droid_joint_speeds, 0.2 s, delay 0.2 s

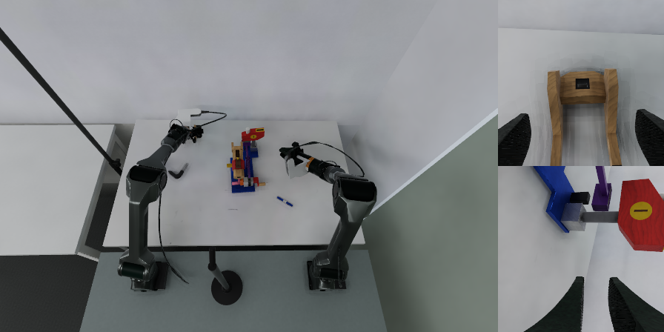R joints -7 117 -55 -71 -54 -52, 454 -189 98, 63 68 -37, 31 21 93, 22. L joints -11 133 -103 17 27 -28, 588 226 49, 61 7 -79, 10 -99 -2, 82. Camera -120 -36 980, 50 -1 -87, 0 -100 1

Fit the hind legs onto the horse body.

[0.00, 0.00, 0.00, 0.00, 0.00, 0.00, 0.78, 0.00, 0.02, -0.01, -0.02, 0.02, 0.00, 0.13]
